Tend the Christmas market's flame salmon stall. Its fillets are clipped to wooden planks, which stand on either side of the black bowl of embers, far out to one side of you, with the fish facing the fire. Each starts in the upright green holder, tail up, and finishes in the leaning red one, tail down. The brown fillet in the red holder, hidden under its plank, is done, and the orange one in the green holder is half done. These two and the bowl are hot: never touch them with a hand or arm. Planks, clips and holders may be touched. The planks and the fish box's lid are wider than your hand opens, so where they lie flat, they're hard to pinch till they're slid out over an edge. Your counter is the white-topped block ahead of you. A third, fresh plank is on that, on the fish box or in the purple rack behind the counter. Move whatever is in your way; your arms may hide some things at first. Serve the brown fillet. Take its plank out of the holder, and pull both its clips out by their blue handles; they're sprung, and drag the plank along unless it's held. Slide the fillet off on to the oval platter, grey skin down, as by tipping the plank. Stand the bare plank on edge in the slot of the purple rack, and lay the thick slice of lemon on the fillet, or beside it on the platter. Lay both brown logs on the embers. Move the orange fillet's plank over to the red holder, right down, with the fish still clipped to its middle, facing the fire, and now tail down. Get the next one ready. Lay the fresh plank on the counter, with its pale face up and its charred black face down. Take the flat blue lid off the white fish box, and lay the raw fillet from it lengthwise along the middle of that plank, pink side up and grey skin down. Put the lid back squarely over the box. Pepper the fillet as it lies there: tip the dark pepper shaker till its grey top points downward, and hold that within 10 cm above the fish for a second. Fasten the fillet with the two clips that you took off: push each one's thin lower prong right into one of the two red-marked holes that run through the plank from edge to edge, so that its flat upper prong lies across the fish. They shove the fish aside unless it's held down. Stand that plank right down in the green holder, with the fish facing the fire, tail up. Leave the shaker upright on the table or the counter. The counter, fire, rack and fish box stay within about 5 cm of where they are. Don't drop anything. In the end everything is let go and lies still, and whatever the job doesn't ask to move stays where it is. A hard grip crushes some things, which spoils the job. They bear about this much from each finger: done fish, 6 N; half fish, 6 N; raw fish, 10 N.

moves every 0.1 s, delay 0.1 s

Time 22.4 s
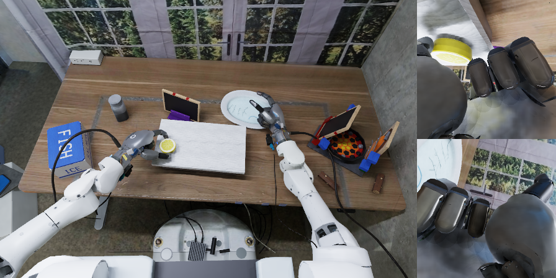C560 R548711417413491548464447423095e586683276 L464719368549587510474503597058e384658252

L499499502
L499498502
L499498502
L499499502
L499499502
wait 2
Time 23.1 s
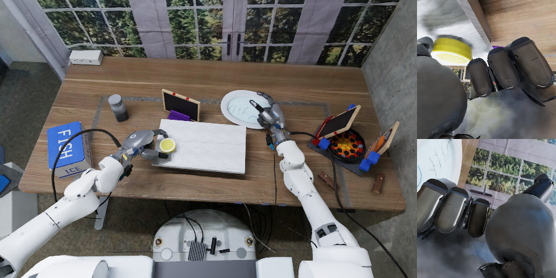C560 R548711417413491548464447423095e586683276 L464719368549587511474503597058e384658252

hold
hold
L500500500500501500521
L500500500500501500521
L499500500500500500516
hold
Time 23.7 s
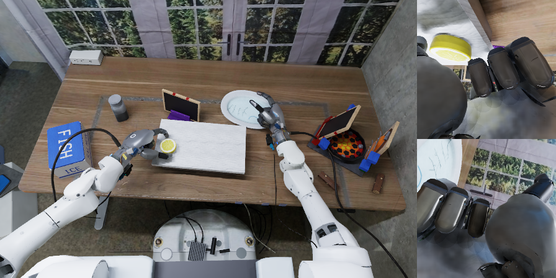C560 R548711417413491548464447423095e586683276 L464719368549586510475503597072e383658252

hold
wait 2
L494487498
L488473497
L481471498501498501500
L477477497501496501500
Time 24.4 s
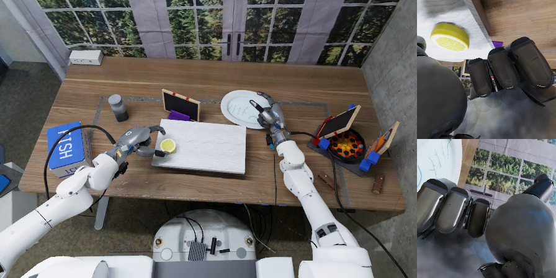C560 R548711417413491548464447423095e586683276 L461712368550586511474503596073e381653251

L470489496500493501500e497493477
L464497497500490501500e502503471
L473502497499491499500
L474503497499491499500
L468502498500489499500
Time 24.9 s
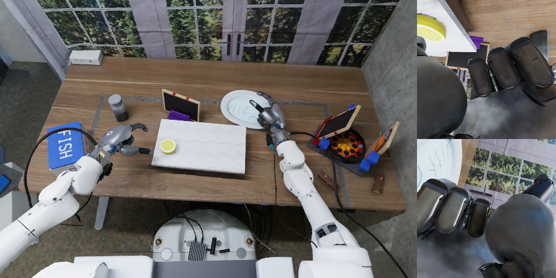C560 R548711417413491548464447423095e586683276 L447708367547586517462502592073e380649242

L465503498500488499500
L465503498499488499500
L464502498499487499500
L464501499500487499500
L465501498500488499500
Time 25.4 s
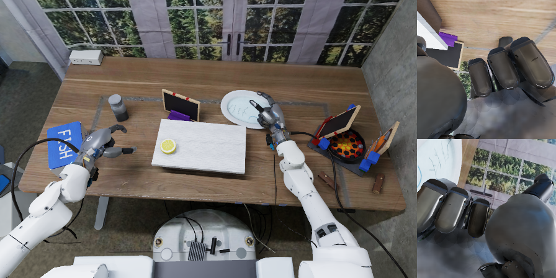C560 R548711417413491548464447423095e586683276 L430708367544586527443503582073e381650233

L463501499500487499500
L463501499500487499500
L464501499500488500500
L464501499500487500500
L464501499500487499500
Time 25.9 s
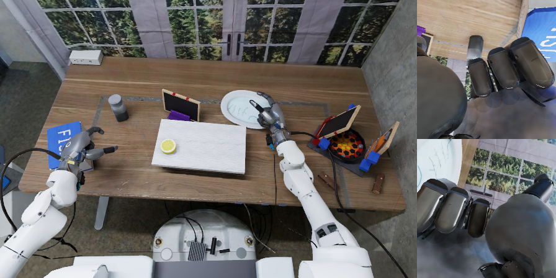C560 R548711417413491548464447423095e586683276 L411709366537585536427503568073e384653227

L465501499500488499500
L463501500501487500500
L462501501501487500500
L464502501501488500500
L463503501501487501500
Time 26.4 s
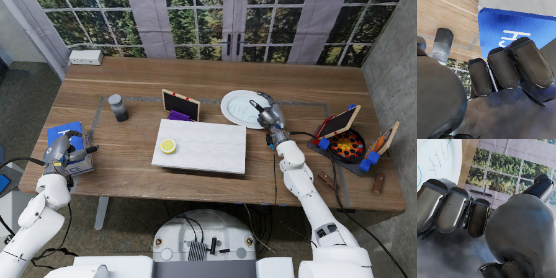C560 R548711417413491548464447423095e586683276 L393710365529585544414503550073e387656224

L466504501501488501500
L480503501500493500500
L484503501500494500500
L483503501501494500500
L484504500501494500500
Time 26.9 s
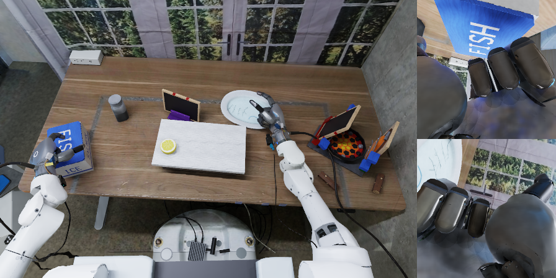C560 R548711417413491548464447423095e586683276 L380712365520585548407501536073e389660225

L487504500500495501500
L489503500500496501500
L491502501501497500500
L492503501501497500500
L493503501
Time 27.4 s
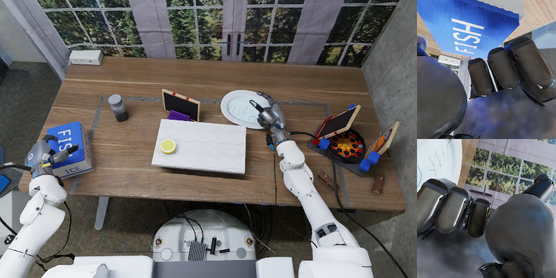C560 R548711417413491548464447423095e586683276 L375713365516585550404500530073e390662226

L493502500500497500500
L492501500500497500500
L496500501
hold
hold
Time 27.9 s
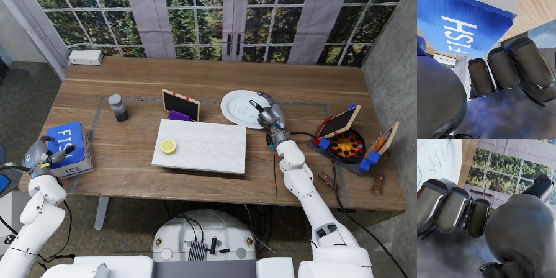C560 R548711417413491548464447423095e586683276 L372714365514585551404500527073e391663226

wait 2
L500505500500500500460
L500509500500500500460
L500508500500500500462
L500506500500500500477
L500506501500500500495
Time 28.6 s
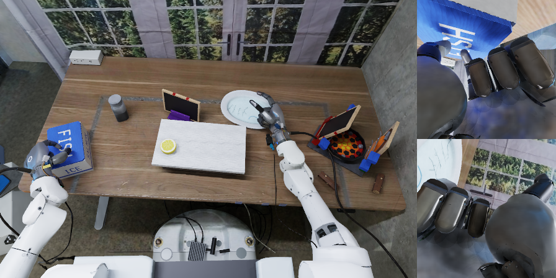C560 R548711417413491548464447423095e586683276 L372716365514585551403500526012e391664226

L500505501
L501503501
L501503501
L500504500
L500505500
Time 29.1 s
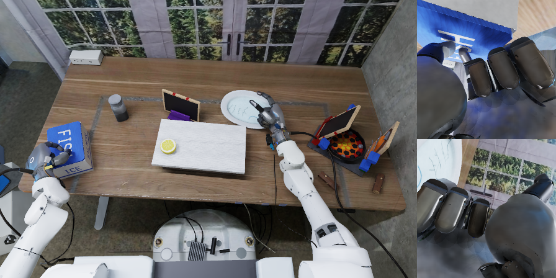C560 R548711417413491548464447423095e586683276 L372719365514585551403500526007e392665227

L500503500
L500503500
L501503499
L501503499
L501503499
L501503499
L501502499
L501502498
L500503498
L500504499
L502504495
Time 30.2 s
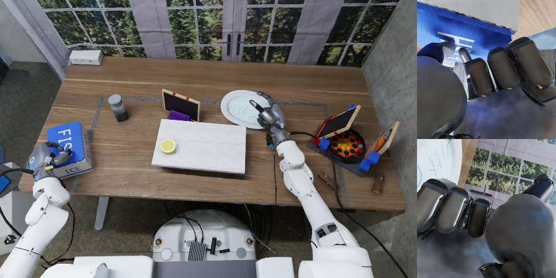C560 R548711417413491548464447423095e586683276 L372719366514585551404499526007e392665227

L503505491
L504505486
L505505483
L505505482
L504505484
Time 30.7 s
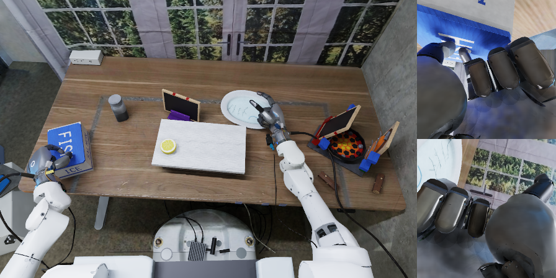C560 R548711417413491548464447423095e586683276 L373719362514584552404499526007e393664224

L503505486
L502505490
L501505491
L502505490
L502505488
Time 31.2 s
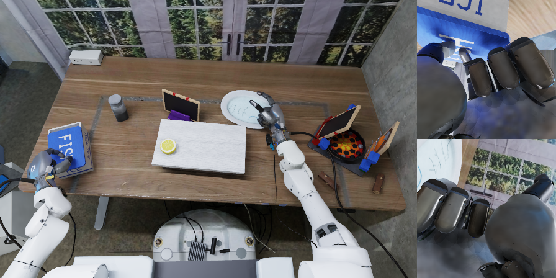C560 R548711417413491548464447423095e586683276 L375719358514584552404499526007e394664220

L502505488
L501505491
L501505494
L500505495
L500505495
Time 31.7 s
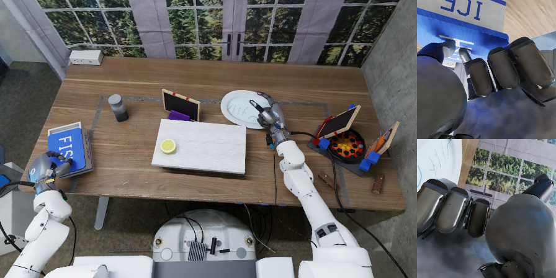C560 R548711417413491548464447423095e586683276 L375719356514584552404499526007e394663217

L500504496
L500504496
L500505496
L500505496
L500504496
L499495494500500499528
L498485493500500498528
L495481485504500493514
L488476479510500490500
L480483471511498488500
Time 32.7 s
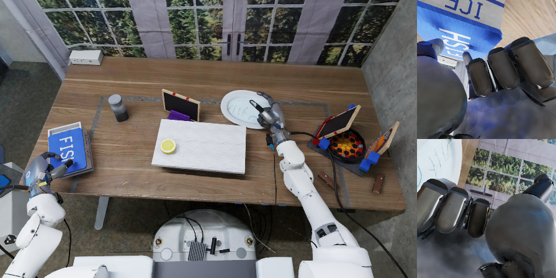C560 R548711417413491548464447423095e586683276 L375715352521581555404506527034e396661212

L475488469511497487500
L474491472511497486500
L474493475510496486500
L477495480509496485500
L480497484507496484500
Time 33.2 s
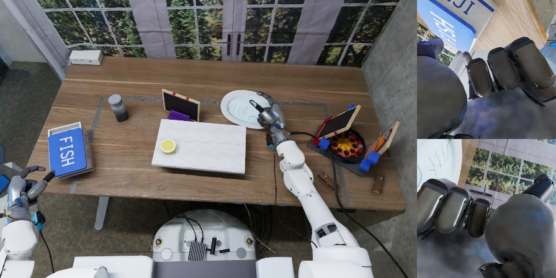C560 R548711417413491548464447423095e586683276 L367711338539561569408528527034e406659198

L482498489505495484500
L485497493505495484500
L488497496504496484500
L489499497502495483500
L490499499500495483500
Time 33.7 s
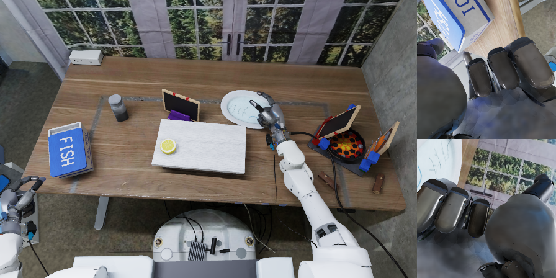C560 R548711417413491548464447423095e586683276 L362713333550541576420555523034e410661197

L492499500500495484500
L493499501499494484500
L495500502498494484500
L496498504498495485500
L496498505498494485500
